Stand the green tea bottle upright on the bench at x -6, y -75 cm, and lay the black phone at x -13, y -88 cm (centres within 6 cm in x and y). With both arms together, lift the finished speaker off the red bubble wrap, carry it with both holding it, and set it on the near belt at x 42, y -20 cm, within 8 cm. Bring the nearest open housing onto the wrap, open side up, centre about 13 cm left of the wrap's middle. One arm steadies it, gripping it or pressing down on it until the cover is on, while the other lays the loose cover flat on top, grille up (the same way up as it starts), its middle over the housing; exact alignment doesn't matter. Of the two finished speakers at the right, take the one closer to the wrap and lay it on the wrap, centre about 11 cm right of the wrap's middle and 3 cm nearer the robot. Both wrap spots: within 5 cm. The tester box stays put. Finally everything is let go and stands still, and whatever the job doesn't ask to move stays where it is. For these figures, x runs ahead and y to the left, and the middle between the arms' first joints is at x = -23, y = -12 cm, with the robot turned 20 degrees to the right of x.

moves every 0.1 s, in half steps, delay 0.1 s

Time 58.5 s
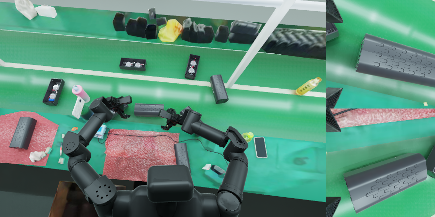C567 R500800356455583533537483592107e590724284 L434799376536591520524512404109e396717282

R527502432501526508500 L440488501500476498500
R527504432499524508500 L438486503500476500500
R527504434499524508500e538530445 L440486505500476500500
R527504436501526508500 L440486505498476498500
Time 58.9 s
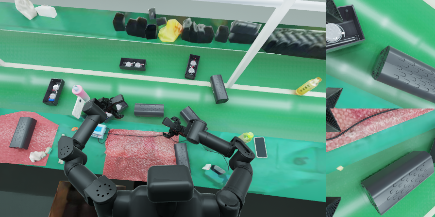C567 R506801343458581542554485583107e598732273 L421797375532591525541510409109e392716278

R527504436500526506500 L438488503498476498500
R527504432499524508500 L434488505500476500500
R527504432501524508500 L436488505500476500500
R531506433501526508500 L440488505500476498500
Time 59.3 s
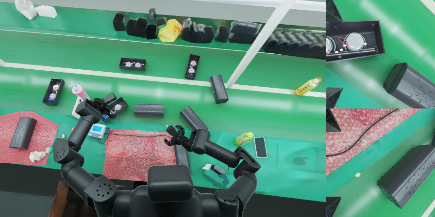C567 R511801332463578549567486573107e603736262 L410796375528592528554508416109e390715276

R527506430499524508500 L452490504500480498500
R529506434498526506500 L462492503500486500500
R527506432498526506500 L484492505500494500500
R527506430501524508500e532488445 L494492506
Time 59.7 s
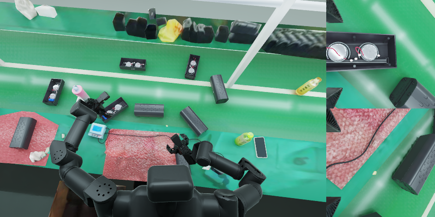C567 R518801319470576558582489556107e610738248 L400796374525592529564507423109e389714274

R529506430501524508500e535480453 L503492508e504508500
R531508429498524506500 L505494508e504508500
R527508428498524506500 L508496505
R529508428498526506500 L506496506
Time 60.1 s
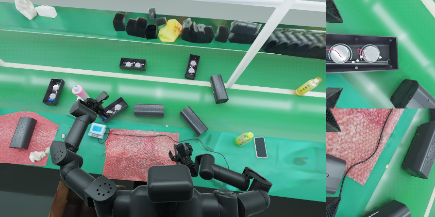C567 R525801307478573564591493540107e615736238 L400795374525592529564507424109e389715274

R526510426499526508500e522478474 L502496506
R525508434498522506500e519476488 L502498504
R517508455498512502500
R512502467500510504500
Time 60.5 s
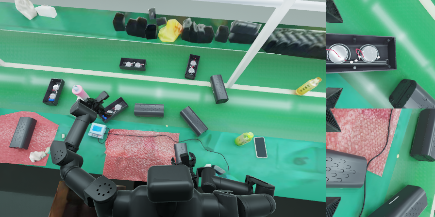C567 R530802295485573567597496526107e618733232 L400795375525592530564508423109e389715274

R512502467500512504500
R511504465498512502500e507490508
R508504471498508502500e506490520
R507502485500504502500
